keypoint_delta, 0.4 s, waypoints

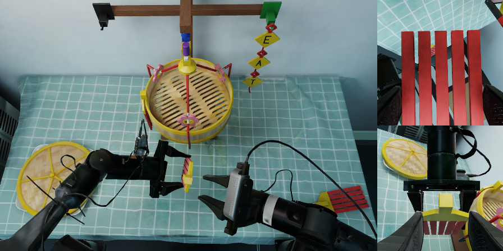R 31 600 126, -82 41 40, 19 -46 87, 39. L -26 716 198, 84 54 9, 19 -45 87, 70. Camera 949, -1 91 41, 100 1 0

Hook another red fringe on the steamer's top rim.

R481518517492483501492489493 L500500500498505491502496510
